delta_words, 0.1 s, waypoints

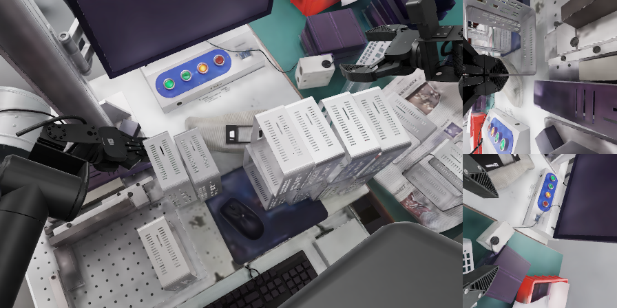R 268 636 517, -62 60 50, 61 -2 79, 108. L -162 725 307, 65 70 29, -43 3 90, 3. Camera 811, 0 93 38, 100 0 0

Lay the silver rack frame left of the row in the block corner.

L left 23 up 28 near 7 tipnear 7 ccw 6 tipright 7 close 3
